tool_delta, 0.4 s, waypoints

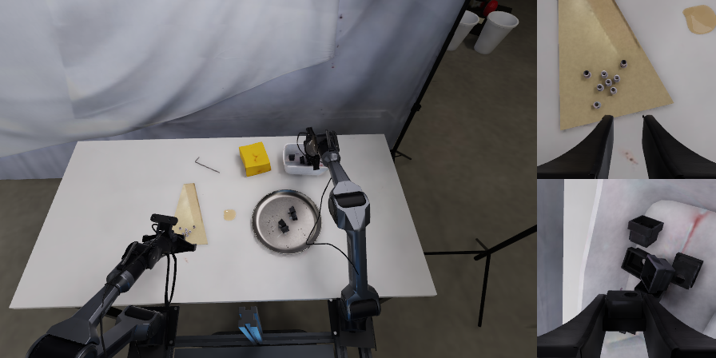R 161 939 724, -8 86 50, 17 50 -85, 26. L -295 907 343, 10 85 52, 98 0 -19, 20. Camera 1026, 0 85 53, 100 0 0

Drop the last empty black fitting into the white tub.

R504507496499501500514 L500500500500500500501
